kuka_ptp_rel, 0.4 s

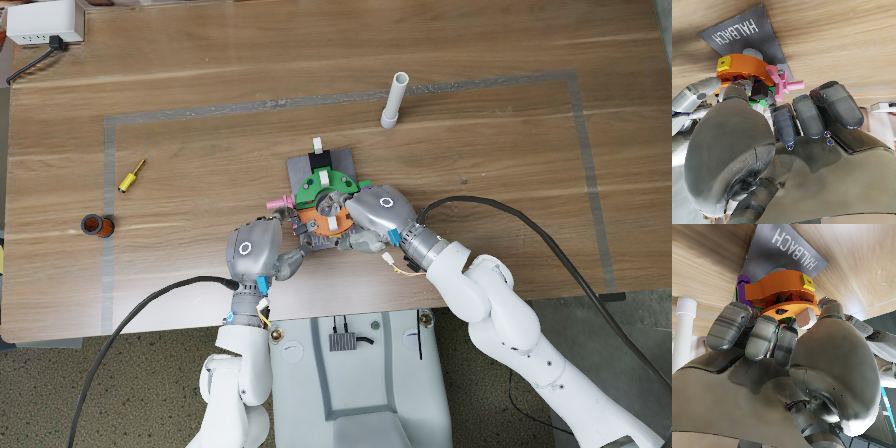R joints -56 -36 -28 -122 -35 -15 27, 468 20 117, 1 50 -87, -100 -7 -4, 44, tips -59 -133 237, -57 -187 236, -27 -142 136, -6 -143 132, 16 -145 128. L joints 66 42 34 -138 44 51 -11, 465 79 120, 25 -45 -86, 91 40 5, 25, tips -48 152 225, -46 184 226, -21 153 128, -1 156 123, 20 157 118. Camera 347 29 888, 16 -2 -99, -11 -99 0

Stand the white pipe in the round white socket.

R: PTP_REL {A1 3.67, A2 -1.51, A3 3.68, A4 -3.76, A5 1.84, A6 -5.31, A7 7.46}
R: GRIP(47.6)
L: PTP_REL {A1 3.26, A2 4.55, A3 -10.17, A4 -5.09, A5 -6.27, A6 -0.14, A7 -4.33}
L: GRIP(31.4)
L: SET_thumb({thumb_x -0.5, thumb_y -1.0, thumb_z 0.3})
L: SET_index({index_x -0.9, index_y 2.3, index_z 0.6})
